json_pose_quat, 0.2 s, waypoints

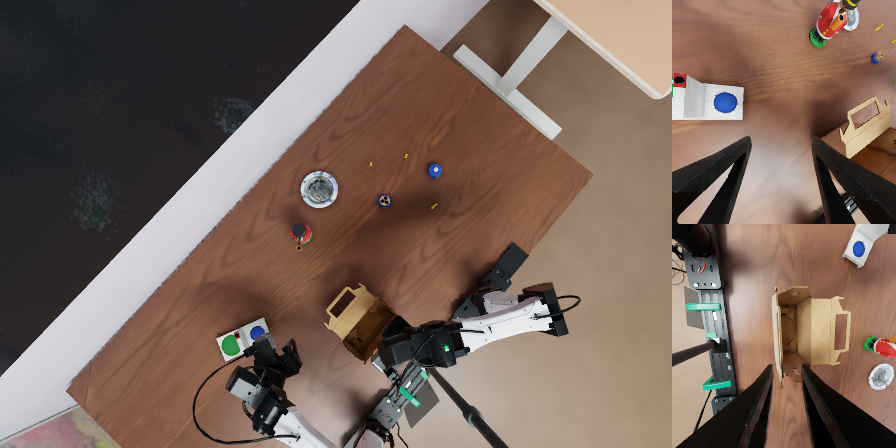R 164 16 237, 15 29 -95, 99 -3 15, 30. L 356 227 172, 31 -45 -84, -39 -86 32, 61. Camera 358 -5 1345, 10 -9 -99, -75 -66 -1
{"right": {"position": [0.164, 0.016, 0.237], "rotation": [0.048, -0.699, -0.696, -0.157], "gripper": 0.030}, "left": {"position": [0.356, 0.227, 0.172], "rotation": [0.206, 0.944, -0.163, 0.197], "gripper": 0.061}}

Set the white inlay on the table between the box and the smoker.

{"right": {"position": [0.189, -0.072, 0.250], "rotation": [0.047, -0.869, -0.467, -0.156]}, "left": {"position": [0.398, 0.269, 0.146], "rotation": [0.101, 0.969, 0.187, 0.126], "gripper": 0.086}}
